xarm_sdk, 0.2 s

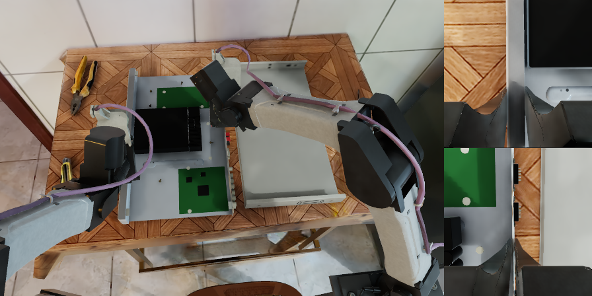R 445 -5 33, 67 -2 -74, -2 -100 0, 3. L 333 235 34, 78 -2 -63, -2 -100 0, 17. Camera -15 72 704, 48 -9 -87, -10 -99 4
right.set_servo_cartesian([445.4, -5.3, 33.1, 179.8, -42.2, -1.0])
right.set_gripper_position(29)
left.set_servo_cartesian([333.4, 234.9, 33.9, 179.9, -51.0, -1.2])
left.set_gripper_position(166)

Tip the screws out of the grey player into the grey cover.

right.set_servo_cartesian([447.5, -6.8, 47.9, 179.0, -43.8, -0.9])
right.set_gripper_position(0)
left.set_servo_cartesian([334.1, 234.7, 46.6, 179.9, -52.2, -1.3])
left.set_gripper_position(0)
